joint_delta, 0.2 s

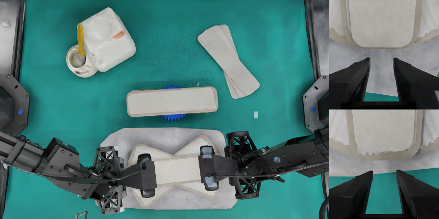R joints 26 6 36 -5 38 24, -143 -164 47, -1 16 -99, 99 11 1, 25. L joints -29 16 24 8 44 -41, -175 120 39, 2 -15 -99, -99 -12 -1, 24. Camera -153 3 811, 20 0 -98, 1 -100 0

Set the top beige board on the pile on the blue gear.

R498501496501502497499 L502500498500500504499
